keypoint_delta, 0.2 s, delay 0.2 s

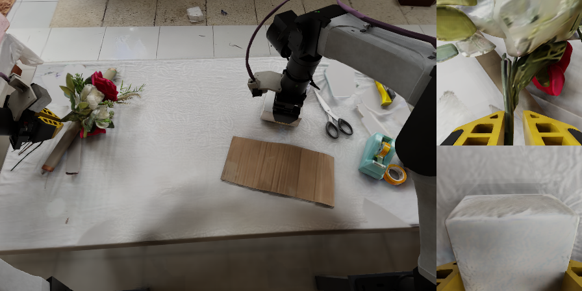R 183 525 369, 1 100 0, 24 0 97, 59. L -370 510 304, 56 72 40, 60 -2 -80, 13. Camera 556, 2 90 44, 100 -3 0

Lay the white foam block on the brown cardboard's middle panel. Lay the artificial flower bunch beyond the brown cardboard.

R503445465476501536503495503 L527443508493497514510496493
